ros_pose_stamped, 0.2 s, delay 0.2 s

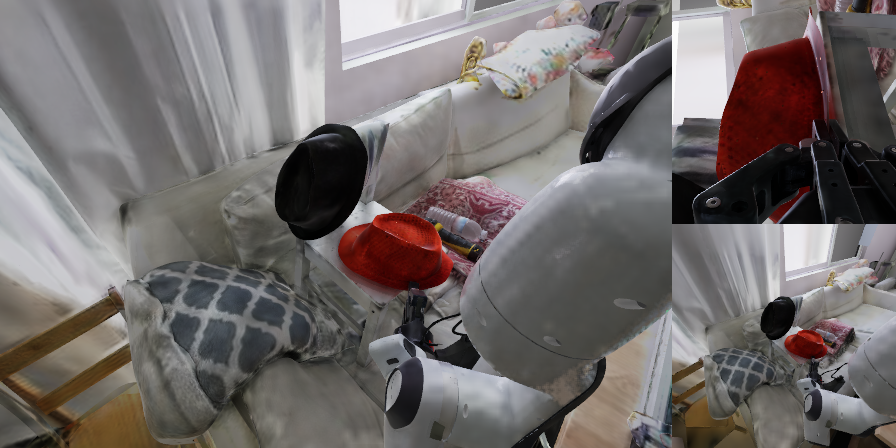R 458 165 250, 53 -84 -9, 6 14 -99, 2. Camera 262 567 847, 53 -51 -68, -73 -68 -6
pose: {position: {x: 0.4584, y: 0.1646, z: 0.2498}, orientation: {x: -0.160, y: 0.720, z: -0.636, w: 0.226}}
gripper: {position: 0.0018}

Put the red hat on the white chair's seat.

pose: {position: {x: 0.4581, y: 0.1643, z: 0.2520}, orientation: {x: -0.160, y: 0.720, z: -0.636, w: 0.226}}
gripper: {position: 0.0419}
